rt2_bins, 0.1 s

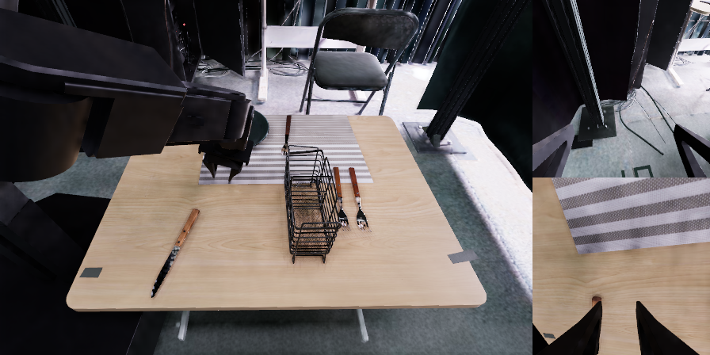R 102 -550 77, -4 20 -98, -2 -98 -20, 32. L 554 223 186, 94 -1 -35, -1 -100 2, 99. Base. Camera -303 -689 534, 67 7 -74, 12 -99 2

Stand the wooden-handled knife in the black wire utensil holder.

0 123 127 126 122 131 127 169 128 128 128 128 128 128 2 128 128 128
